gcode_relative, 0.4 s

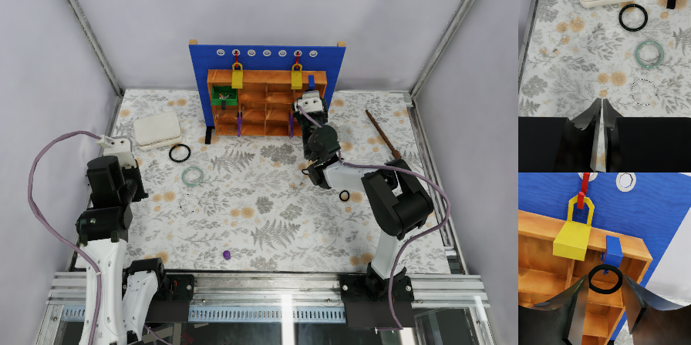R 488 -121 266, 96 6 27, -1 -97 25, 37. L 227 343 227, 81 13 -56, 15 -99 -2, 4. Camera -176 25 981, 50 0 -87, 0 -100 0

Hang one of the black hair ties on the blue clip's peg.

T1 G91 G1 X9.4 Y0.0 Z-0.6 A0.0 B0.0 C0.0 S22.5
T2 G91 G1 X0.0 Y0.0 Z0.0 A0.0 B0.0 C0.0 S3.4
